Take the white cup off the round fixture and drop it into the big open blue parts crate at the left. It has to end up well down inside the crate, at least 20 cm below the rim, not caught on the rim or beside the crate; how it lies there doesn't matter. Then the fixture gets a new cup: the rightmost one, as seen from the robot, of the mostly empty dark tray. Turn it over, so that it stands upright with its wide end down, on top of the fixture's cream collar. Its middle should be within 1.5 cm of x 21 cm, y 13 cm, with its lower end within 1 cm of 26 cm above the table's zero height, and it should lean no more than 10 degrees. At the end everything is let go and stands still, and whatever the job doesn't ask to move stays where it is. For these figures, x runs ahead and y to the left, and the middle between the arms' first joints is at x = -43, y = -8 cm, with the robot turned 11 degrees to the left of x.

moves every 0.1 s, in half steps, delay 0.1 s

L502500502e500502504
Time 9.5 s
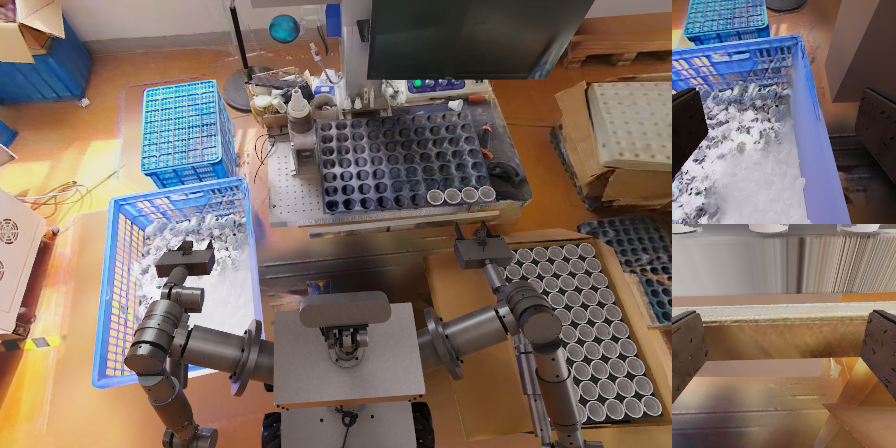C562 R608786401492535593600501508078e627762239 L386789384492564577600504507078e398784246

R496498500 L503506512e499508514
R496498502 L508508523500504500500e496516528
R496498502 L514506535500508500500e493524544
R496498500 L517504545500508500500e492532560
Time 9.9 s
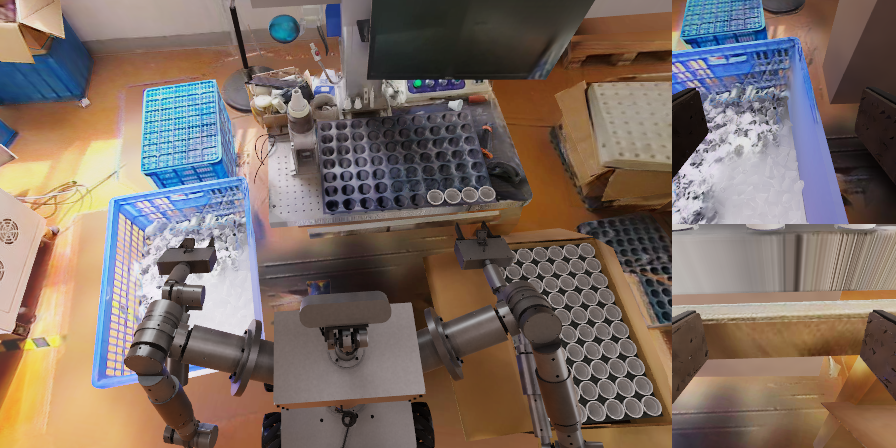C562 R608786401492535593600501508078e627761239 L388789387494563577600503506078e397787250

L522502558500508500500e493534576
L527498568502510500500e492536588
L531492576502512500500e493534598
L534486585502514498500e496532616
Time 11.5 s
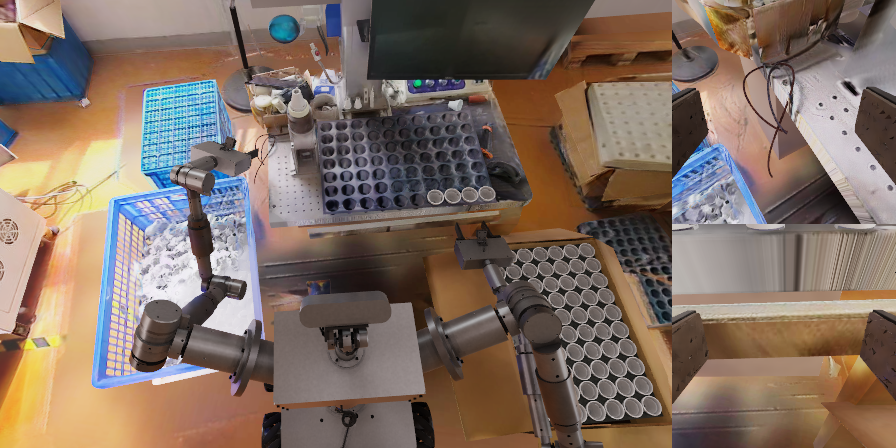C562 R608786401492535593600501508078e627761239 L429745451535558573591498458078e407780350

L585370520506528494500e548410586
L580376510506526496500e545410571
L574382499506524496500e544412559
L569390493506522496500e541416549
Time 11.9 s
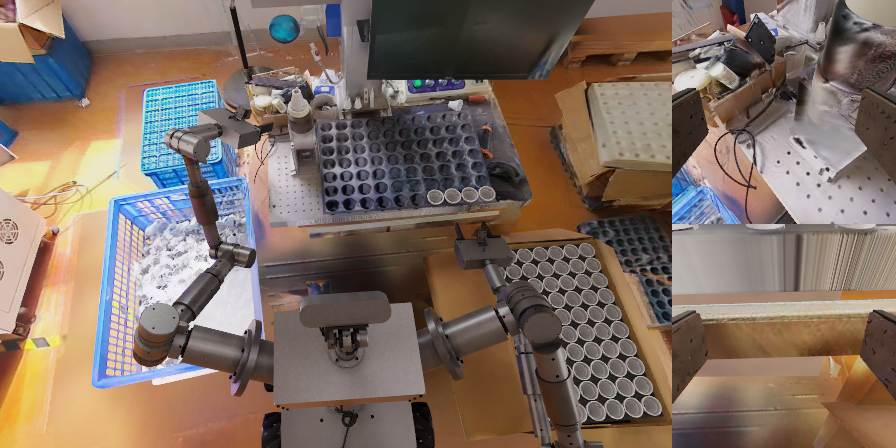C562 R608786401492535593600501508078e627761239 L445719455551554567581498441078e416761367

L561402488506522498500e535424539
L551418484504520498500e530434530
L541434485504516500500e525446522
L531454488504510500500e519462513
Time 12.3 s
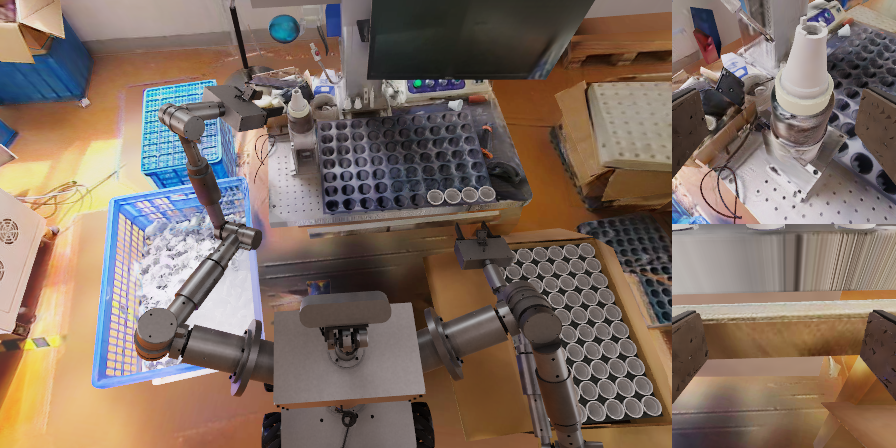C562 R608786401492535593600501508078e627761239 L456700452561551561571499430078e423747375

L519474493502506500500e512480507
L510490497e506490502
L506500498
L504502500
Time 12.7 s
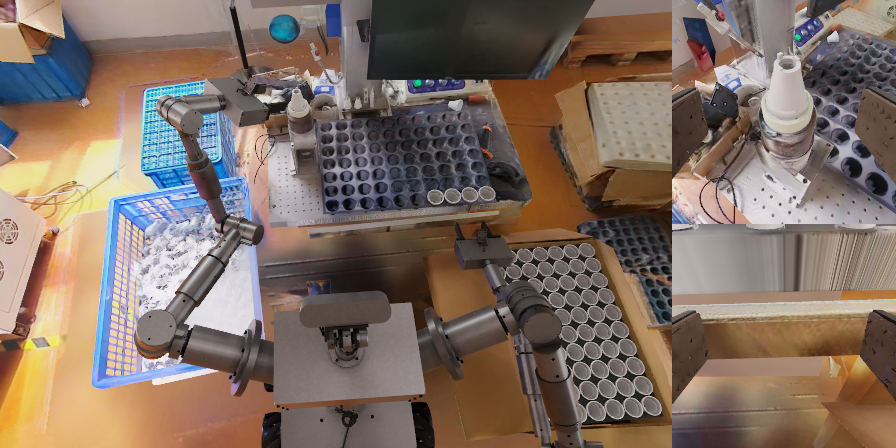C562 R608786401492535593600501508078e627762239 L459695451563550560569501428078e425742377

L504502500
L504502500
L504502500
hold
R502496500496500500500 L508506505
R504492500494500500500 L513508509
R506484498490498499500 L515512513500500500492
R508480497486498497500 L517514515500500500492
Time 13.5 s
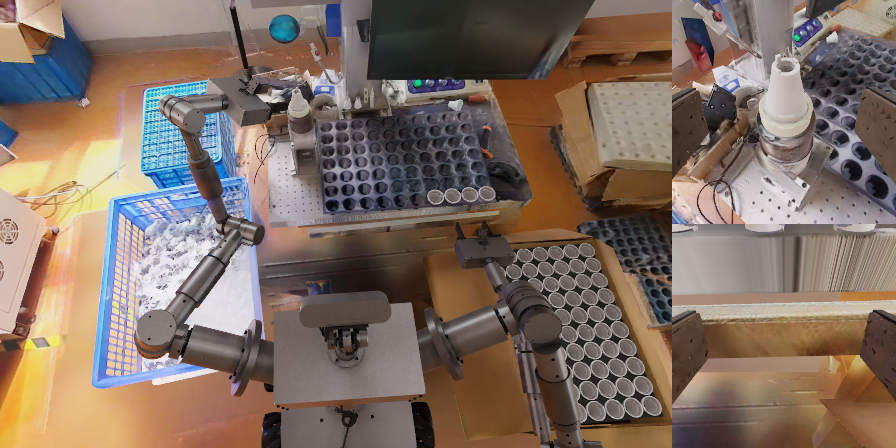C562 R609785400492539592600501508078e627763240 L460696452563550560569501427076e425743376

R508478499486498497500 L517514513498500500492
R508478499486498499500 L517514513498500500494
R508476499486498499500 L517514515500500500493
R508476499486500497500 L517512513500500500495
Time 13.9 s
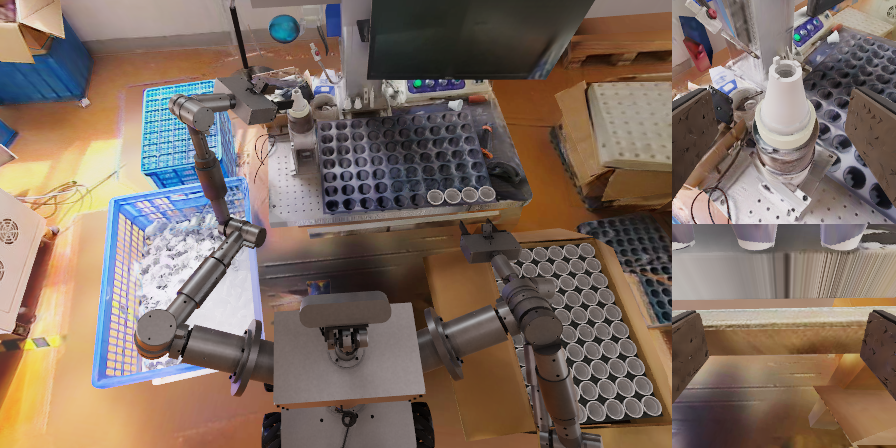C562 R611781400491549587600501510078e631769247 L464699455563550560569500427066e427744376

R508474499484498497500 L519514513500500500493
R508478499484498497500 L519514513500500500494
R508474501486498497500 L517516513500500500494
R508474501486498497500 L517514513500500500495
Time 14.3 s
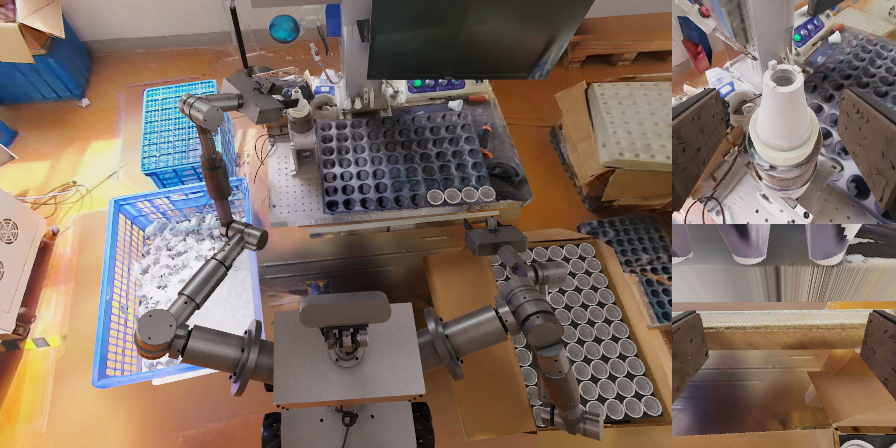C562 R612776399492559580599501510078e640776262 L468701458563550560569500427057e428745375

R508474501486498497500 L519514515500500500493
R508476499486498499500 L519512515500500500494
R508476499486498499500 L517512513500500500493
R508476499486498497500 L517512513500500500494
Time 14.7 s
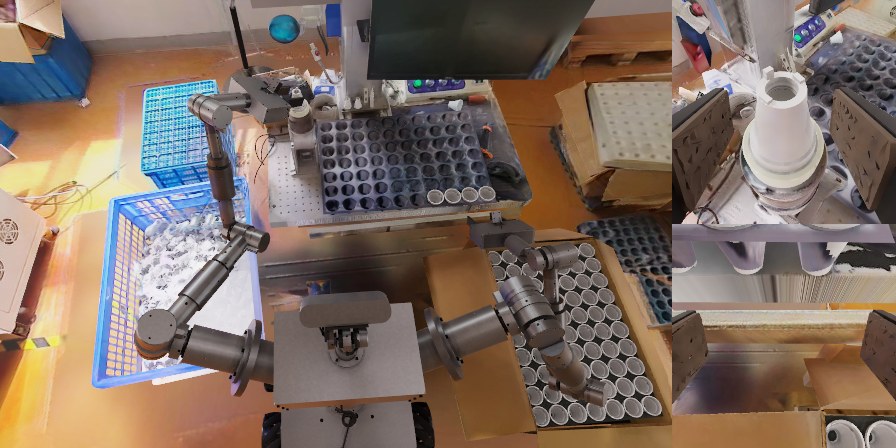C562 R614772398491567574599501511078e650780280 L471704461563550560569500427050e429746374

R508474501486496497500 L513512509500500500495
R508474501486496497500 L510508507
R508476501486496497500 L504504504500500500478
R508474501484496497500 L502502500500500500479
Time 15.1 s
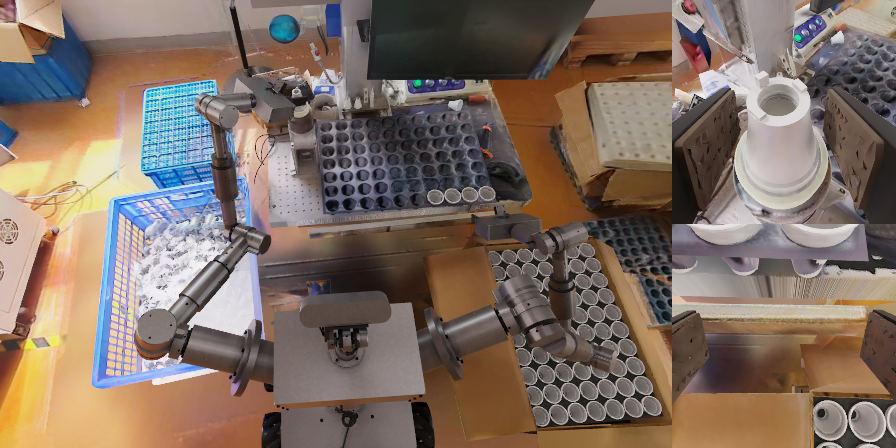C562 R616767398491576564599501513078e661777304 L474706463563550560569500428039e430747373

R506476502482490495500 L502500500500502500489
R503474508482482495500 L500500500500502500489
R503476508480480495500 L500492500500500500489
R505476508480482495500 L500486500
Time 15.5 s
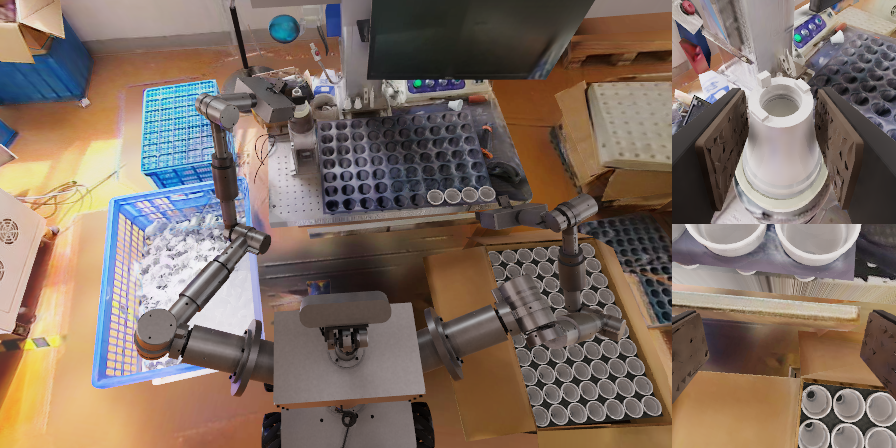C562 R617762398488585552598500522078e668769323 L474706463563550560569501427034e430747373

R505476510482480495500 L498480498
R505478510482478495500 L496478496
R503480512486472493500 L490478495
R501482516492470493500 L486480493
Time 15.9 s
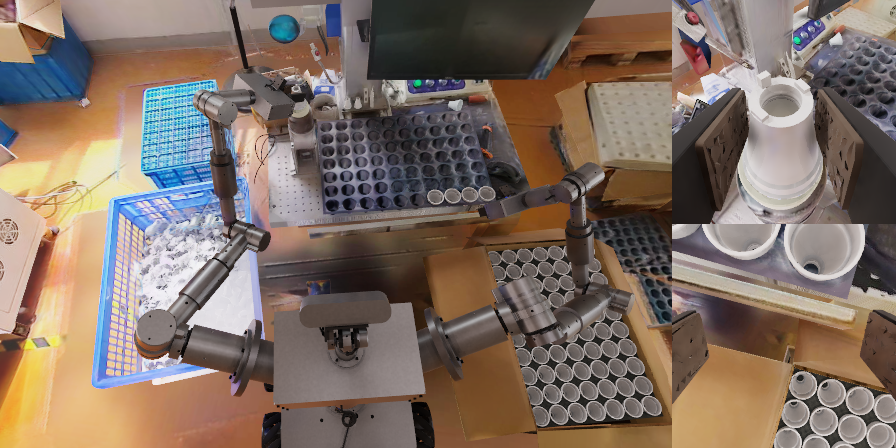C562 R618758400484591538592500538078e672760336 L474702463563550560568501427034e429744374

R501486516494468494500 L485482491
R501486516494466494500 L485480491
R503486516492468493500 L485480491
R503486518492468493500 L485482491
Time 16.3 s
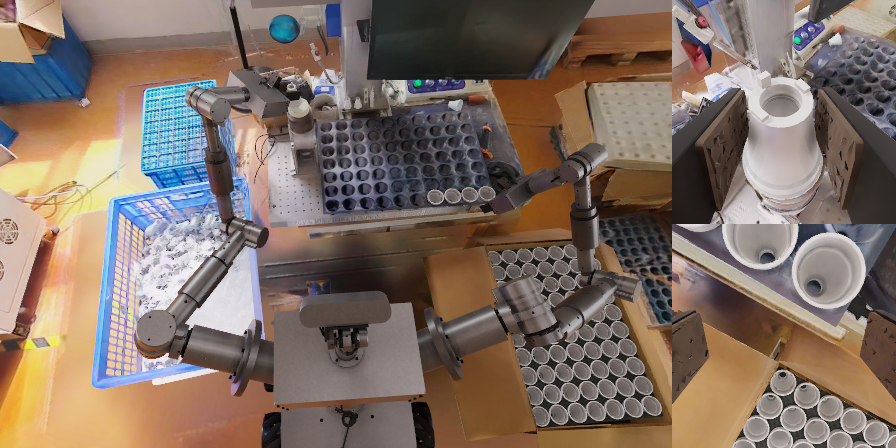C562 R618755403481593530582499557078e674754342 L471700461563551559568501427034e428742376

R501486518494468496500 L485482491
R501486518494468496500 L484480493
R501486516494466494500 L484480493
R501486516494466494500 L487482491
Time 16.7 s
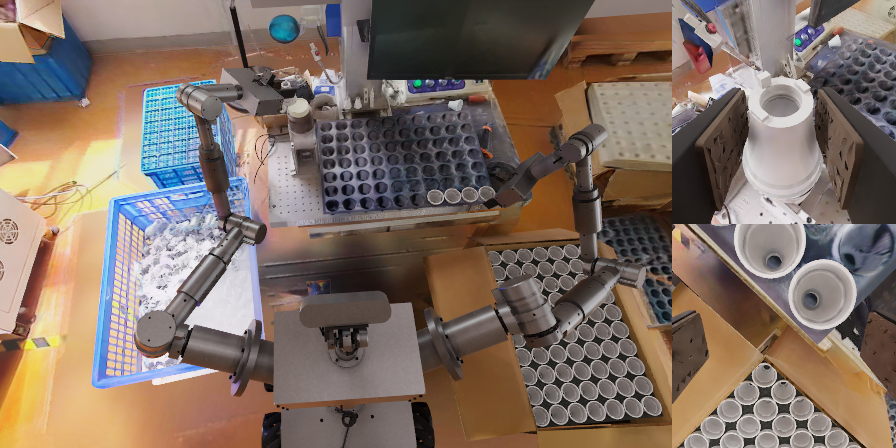C562 R618752407478596519562499578078e675747349 L467695459563550559568501427034e427739377

R501486518492466493500 L487482491
R501486518494468494500 L485482491
R501488512496480496500 L488486493
R502494504498492498500 L494492498
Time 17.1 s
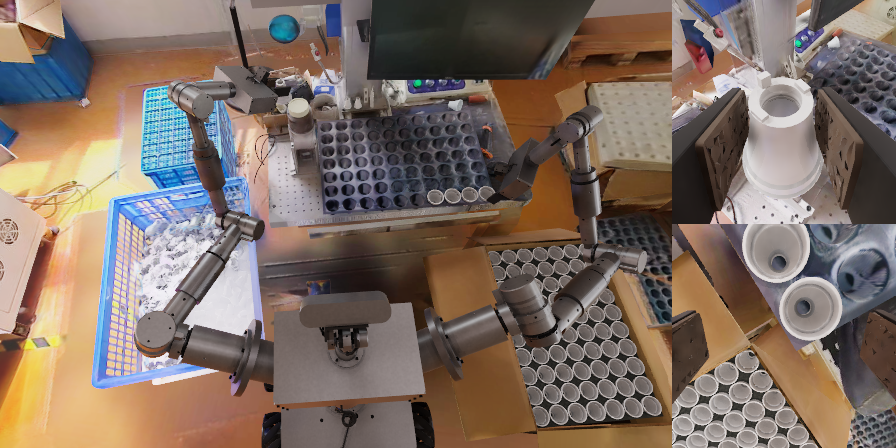C562 R618750411479597510542500591078e674741356 L464692457563550559568501427034e426737378

R500498504500494500500 L496494498
R500498504500494500500 L496494498
R500498502498494498500 L496494498
R500498502 L496496498
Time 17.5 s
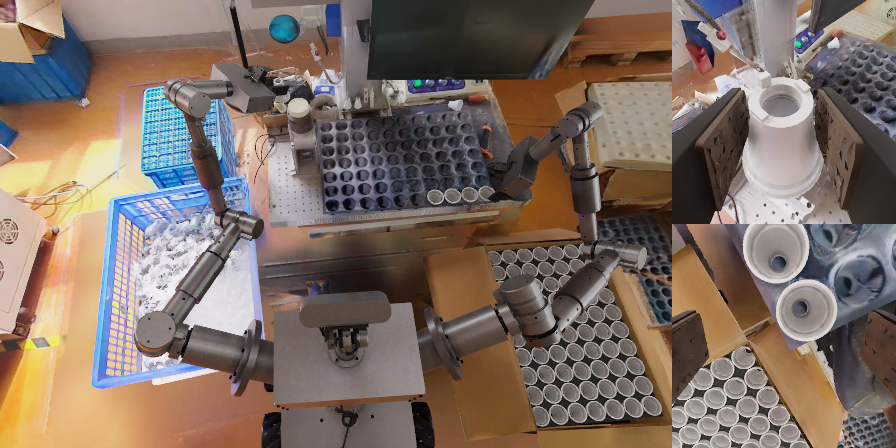C562 R618749411480598508538500593078e673740357 L463691457563550559568501427034e426736379

hold
hold
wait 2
L492512503496498498490e498506498
L471546510484490493490e490524493
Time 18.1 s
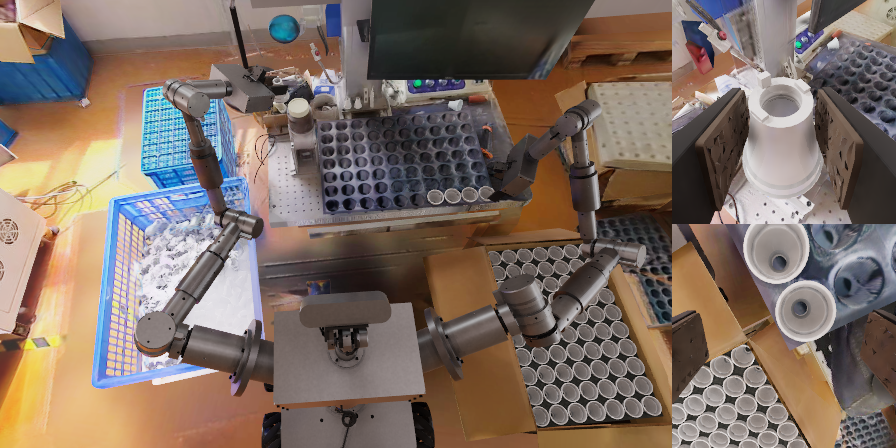C562 R618749412480598507537500593078e673739358 L463690457563550559569500427034e425737379

L441592518471480486490e479550486
L410640522459472479490e466574477
L383680516448464474490e456592465
L362708500440454472490e451602452
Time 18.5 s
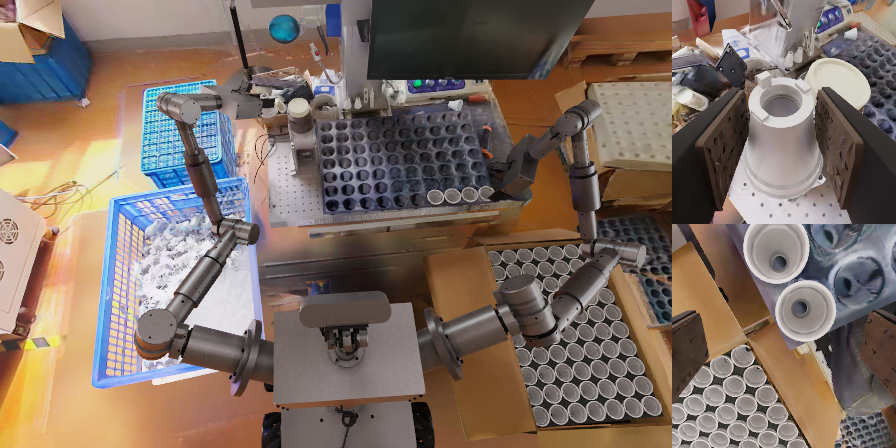C562 R618749412480598507537500593078e673739358 L448712460560556557578475443034e420748375

L343730477434446471490e448610436
L325750445428440469490e444614420
L318756413426434469490e441612406
L318750381428430471490e444606392
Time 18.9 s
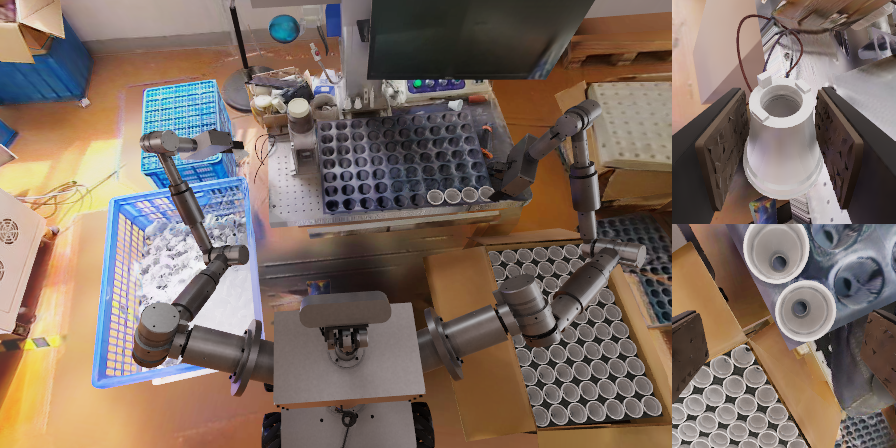C562 R618749412480598507537500593078e673739358 L419754455554568550581443491034e410768364

L326730353432428475490e448592384
L332712328431426479490e453580376
L349682315437430481490e457566379
L367652314445434486490e464552383
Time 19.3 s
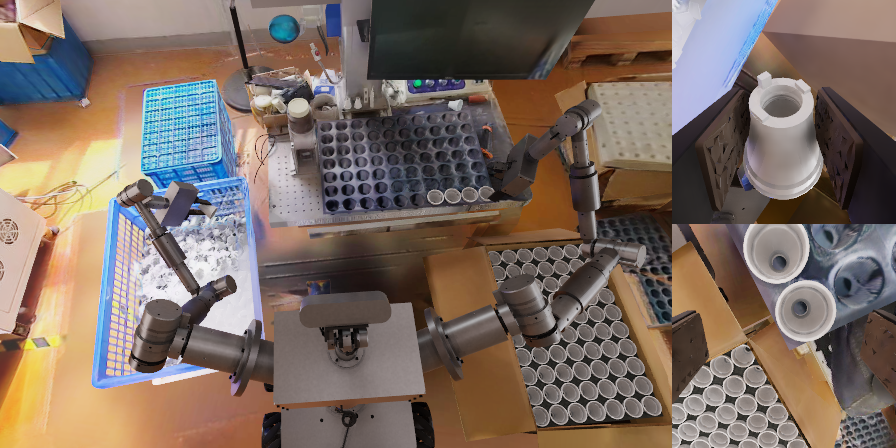C562 R618749412480598507537500593078e673739358 L378807421544583535549445568034e399788337

L388618324453442491490e474538394
L415588346462452493490e480526412
L438560381472464496490e487516433
L465532429484480497490e491508461
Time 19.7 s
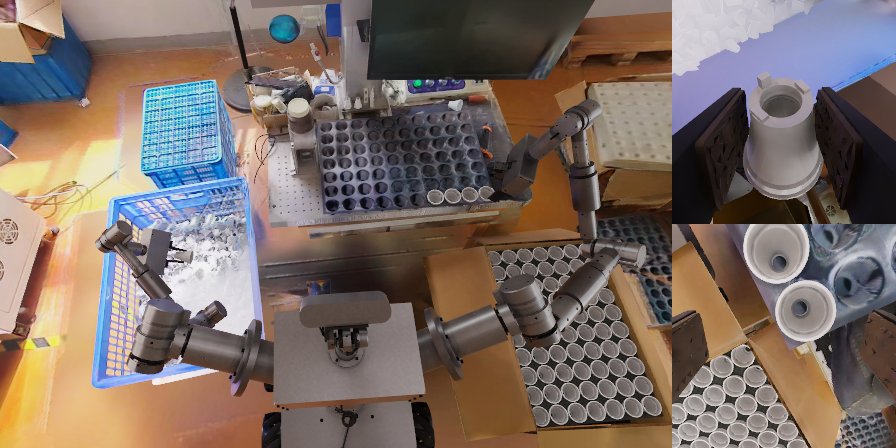C562 R618749412480598507537500593078e673739358 L357830387538589524511470595034e393796317

L488512473494494500490e495502486
L498502496
hold
hold
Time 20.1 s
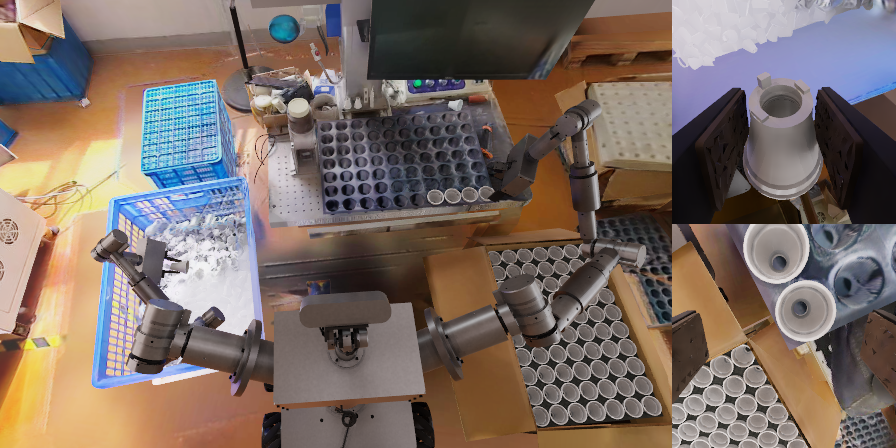C562 R618749412480598507537500593078e673739358 L354833381537590522506474596034e393797313

hold
R500508502 L500500500500500500538
R500514506 L500500500500500500538
R499520508 L500500500500500500521
R499522510 Le485502483
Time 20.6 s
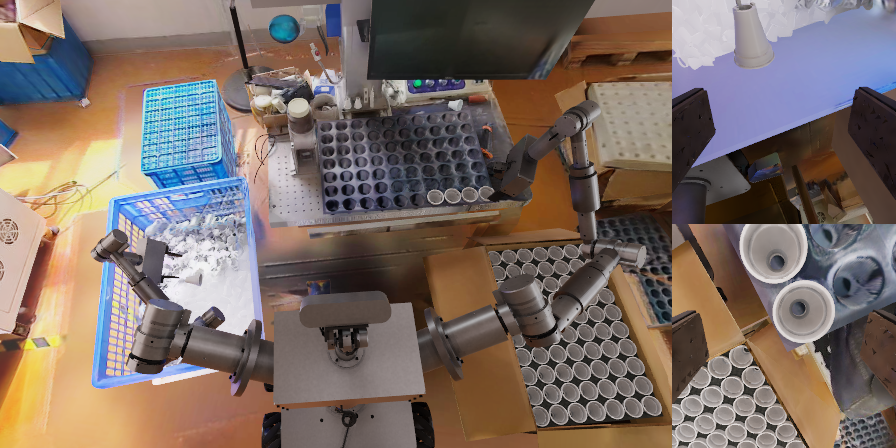C562 R618750412480598508536500593078e673740358 L354833381537590522506474596071e393797313

R499524510500500500494 Le483502479
R499524510500500500494 L496502496
R501522510500500500495 L500496502
R499522510 L502490506502498500500
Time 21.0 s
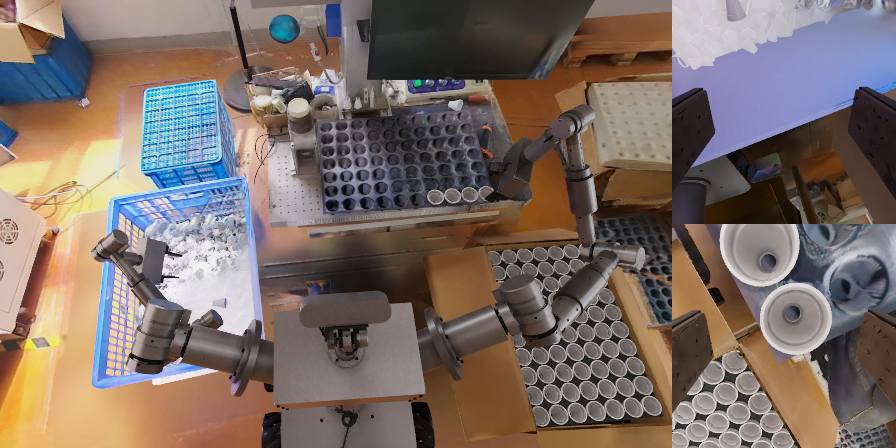C562 R618754414480598508536500593074e673742356 L354833381537590522506474596071e391797311

R499524508 L501484510502496502500
R499524508 L499478512502496504500e487500491
R500524506500500500495 L499478512502498504500e485498491
R500524502500500500495 L499478510502498504500
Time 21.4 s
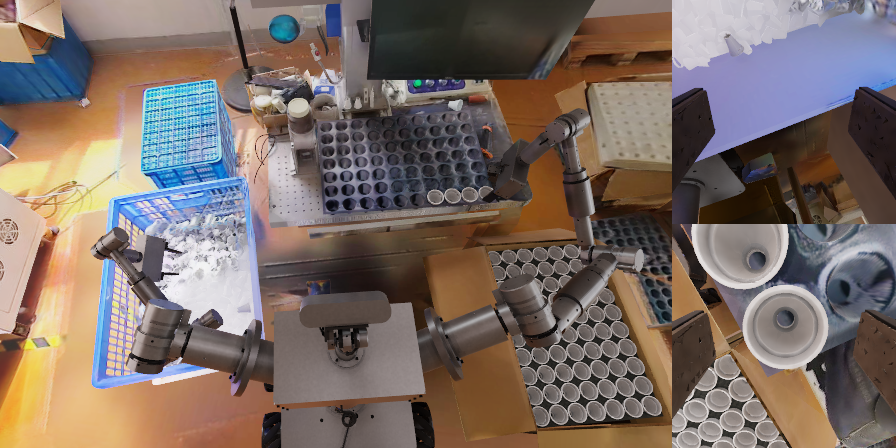C562 R618760417480598508536500593069e673744355 L354829383535591524504473596071e391797312

R500524500498500500495 L501476512502496504500
R500524498 L501478514502496504500
R500518498 L501478512502498504500
R500516500 L501476512502498504500
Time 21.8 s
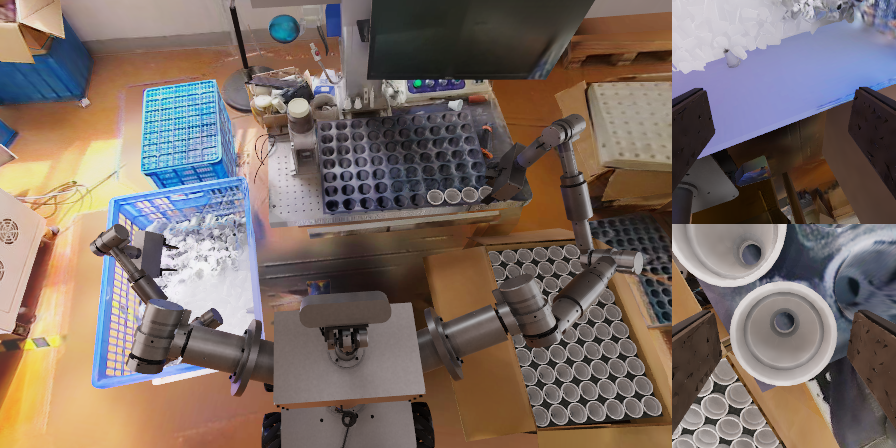C562 R618765417480598507536501593064e674746353 L354824385531591526502472596071e390797313

R500508500500500500476 L501476514502496504500
R500502500500500500476 L501478514502496504500
R500500500500500500492 L501478512502498504500
R500500500500500500493 L501478512502498504500
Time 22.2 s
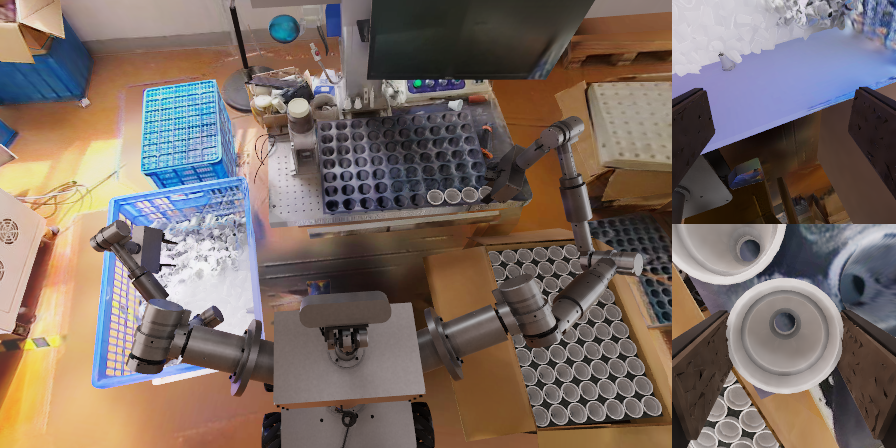C562 R618766417480598507536501593048e674746352 L354819388528592528501471596071e390796315

R500492500500500500493 L501478514502498504500
R500484500 L501476514502498506500
R500478500 L501476514502496506500
R500476500 L501478512
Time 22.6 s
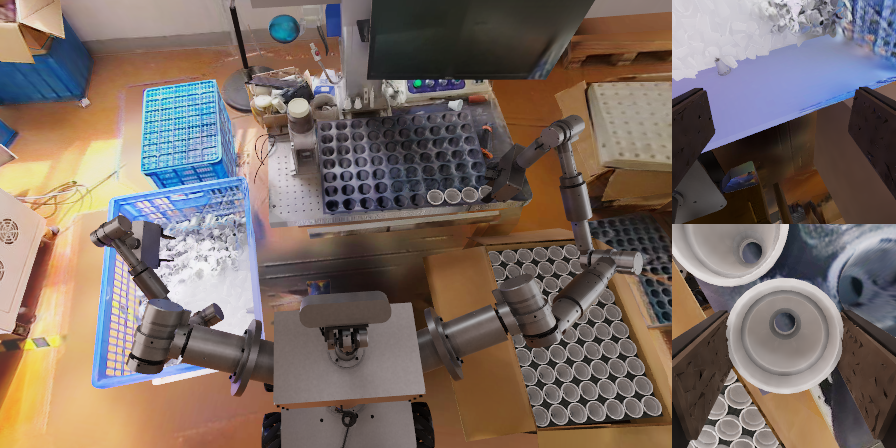C562 R618765416480598507536501593048e673746353 L353814391523593529500470595071e390795318

R500474500 L501478512502498504500
R500474500 L501478514504496504500
R500474502 L501478514502498504500
R498474502 L501478512502498504500
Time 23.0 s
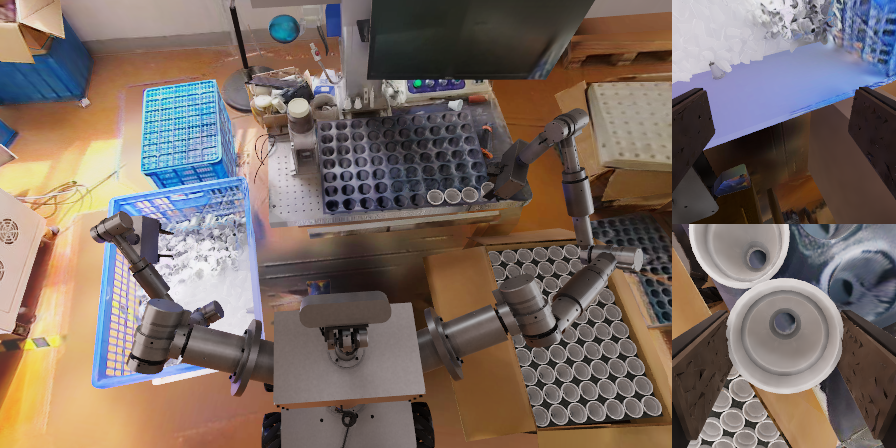C562 R618759416481598507536501593048e673743356 L353810393520593531498469595071e390795320

R498474500 L501478514502496504500
R500474500 L503478514502498504500
R500474500 L503476514502498504500
R500474500 L501476512502498504500
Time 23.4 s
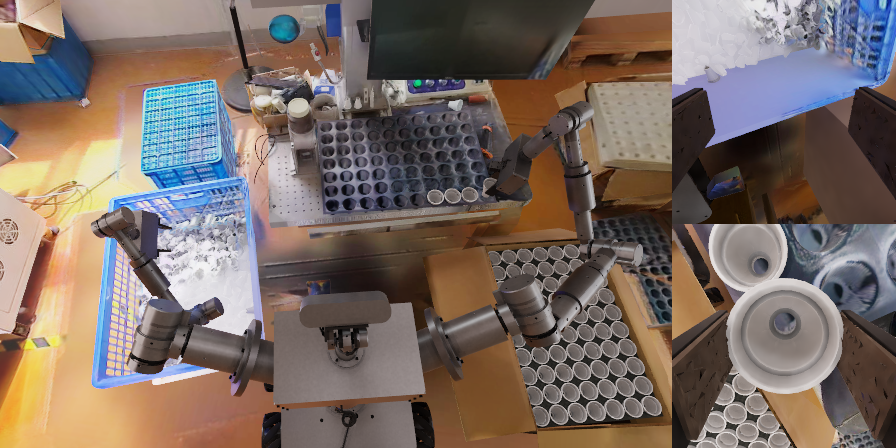C562 R618754417480598507536501593048e672741359 L353805396516593533496467594071e389793323

R500474502 L501478512502498506500
R500474502 L501478514502496506500
R500476500 L503482512
R500480500 L501488508
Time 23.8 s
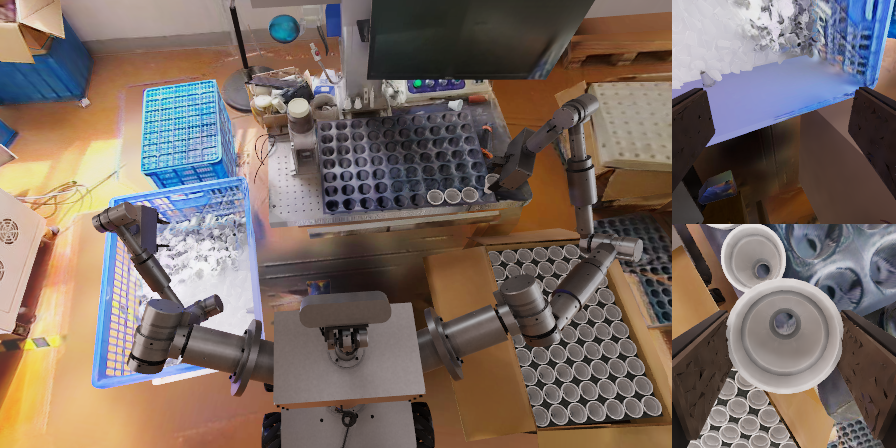C562 R618748417480598507536501593048e671738361 L352800398512593534495466594071e389792326

R500490500 L502494504
L504500502
hold
hold
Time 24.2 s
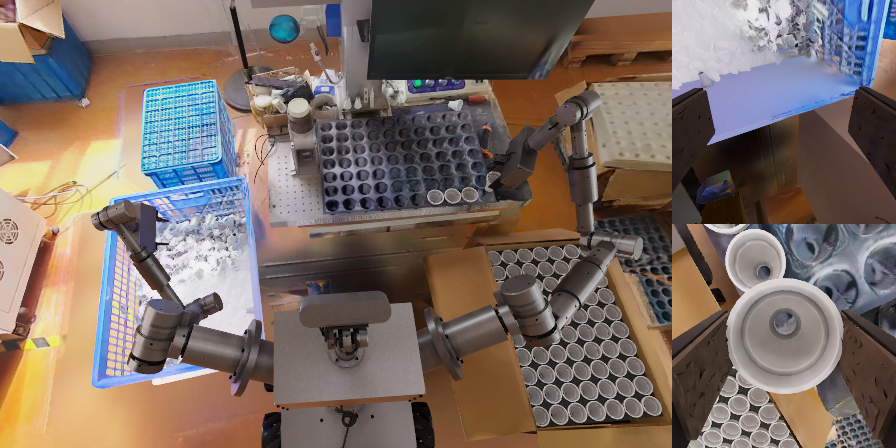C562 R618746417480598507536500593048e671737362 L352798399511593534495466594071e388792327

R494500504502500502490e500502500
R481502515506502504490e496504502
R466504528510502507490e492508505
R447506538513502509490e489512507
R430506547517502511490e485514509
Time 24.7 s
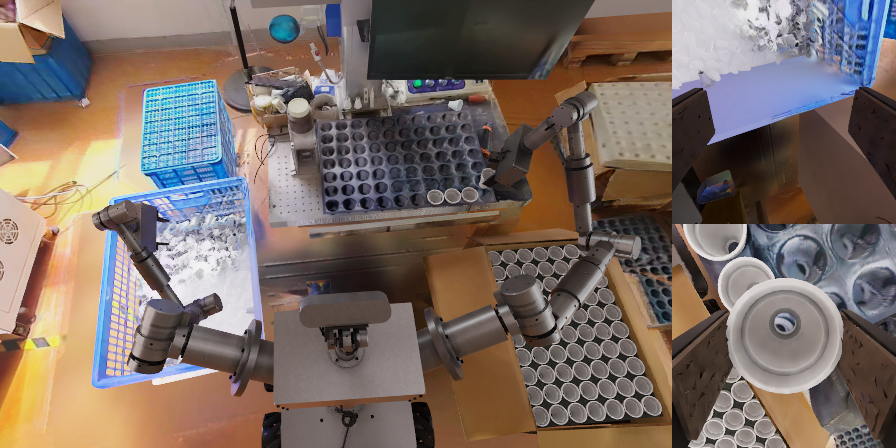C562 R613747421477596512537497593048e670738363 L353799399511593534495466594071e388792327

R414502554523500516490e481518511
R402496557525500520490e479520511
R388490556526502524490e477520514
R374482555528500526490e473522516
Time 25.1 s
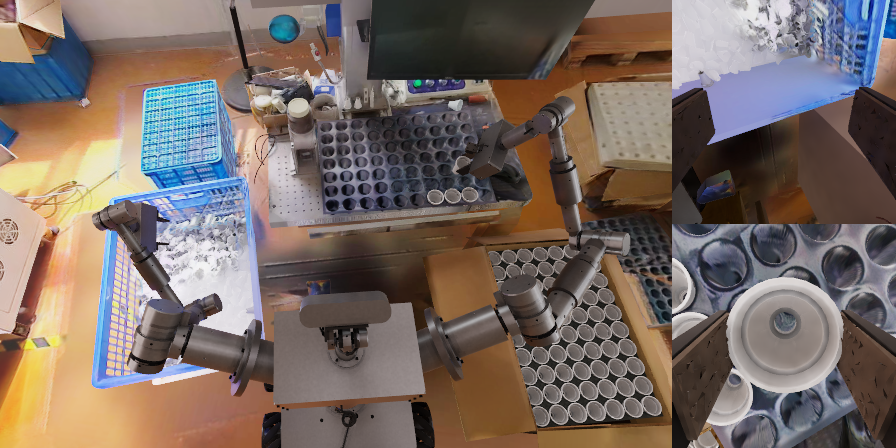C562 R593746433465589529540486591048e666742366 L353799399511593534495466594071e388792327

R366472549528498528490e471522518
R359460540528496532490e469522518
R358450528527494536490e469524516
R359444514527492536490e467524514
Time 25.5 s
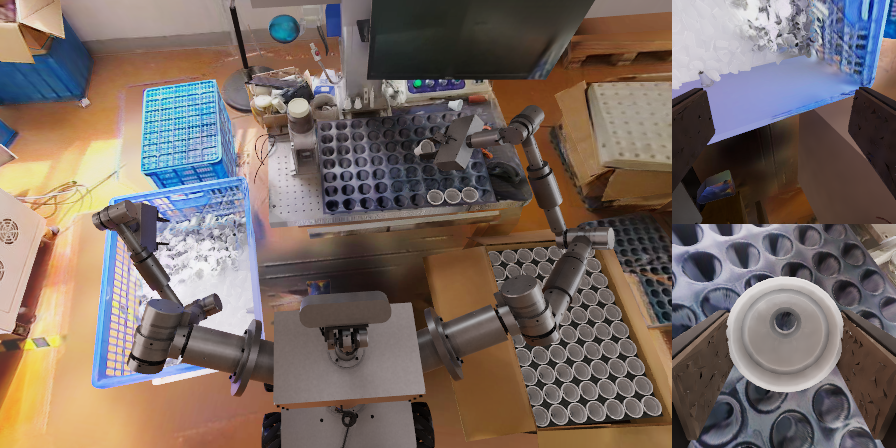C562 R568741442448574544543477588048e661746369 L353799399511593534495466594071e388792327

R360434500525492538490e467520516
R361426486523490538490e465518518
R370422473521488538490e465518516
R384422462519486537490e469518512
